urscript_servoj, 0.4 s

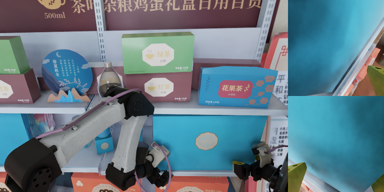R joints -36 182 64 90 -63 -27, 373 -338 -247, 85 48 -22, 50 -87 3, 94. L joints -34 176 60 86 6 17, 355 -8 -266, 66 -57 -49, -72 -66 -21, 94. Camera -238 8 364, 88 6 -47, 5 -100 -3
servoj([-0.6276, 3.1769, 1.1187, 1.5628, -1.0941, -0.4753]) # right
rq_move(0) # right
servoj([-0.5910, 3.0719, 1.0486, 1.5094, 0.1036, 0.3016]) # left
rq_move(0) # left

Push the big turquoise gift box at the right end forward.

servoj([-0.6348, 3.1779, 1.1435, 1.5264, -1.1438, -0.4704]) # right
servoj([-0.6519, 3.0336, 1.0134, 1.5217, 0.0685, 0.2844]) # left
